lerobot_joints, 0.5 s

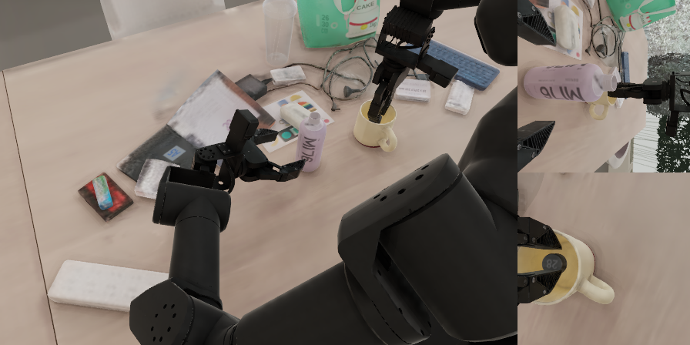R joints -73 -63 86 -103 33 -56 66, 353 -253 74, 1 -1 -100, -18 98 -1, 29. L joints -33 43 -53 -91 31 0 -57, 393 5 101, -9 -94 -34, -100 9 1, 98. Camera 1 441 786, 46 -39 -80, -64 -76 0
{"right_j1.pos": -72.7, "right_j2.pos": -63.4, "right_j3.pos": 85.9, "right_j4.pos": -103.3, "right_j5.pos": 33.5, "right_j6.pos": -56.0, "right_j7.pos": 66.5, "right_grip.pos": 27, "left_j1.pos": -32.6, "left_j2.pos": 43.0, "left_j3.pos": -53.4, "left_j4.pos": -90.5, "left_j5.pos": 30.7, "left_j6.pos": 0.1, "left_j7.pos": -56.7, "left_grip.pos": 90}

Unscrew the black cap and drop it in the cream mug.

{"right_j1.pos": -72.3, "right_j2.pos": -63.2, "right_j3.pos": 86.0, "right_j4.pos": -103.1, "right_j5.pos": 33.2, "right_j6.pos": -55.7, "right_j7.pos": 66.1, "right_grip.pos": 0, "left_j1.pos": -31.3, "left_j2.pos": 46.0, "left_j3.pos": -49.8, "left_j4.pos": -91.0, "left_j5.pos": 31.9, "left_j6.pos": -1.0, "left_j7.pos": -59.9, "left_grip.pos": 91}
